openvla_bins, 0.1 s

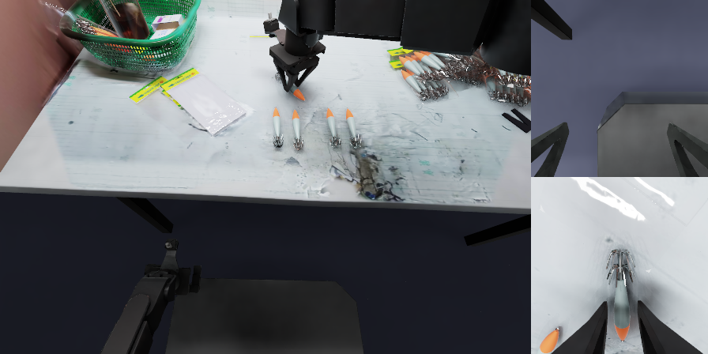R 63 -219 557, -4 48 88, 81 -50 31, 29. L -248 279 692, -1 15 99, 100 3 0, 99. Base. Camera 400, 2 -48 -88

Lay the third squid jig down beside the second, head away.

128 128 128 128 128 128 69 128 128 128 128 128 128 254 128 128 128
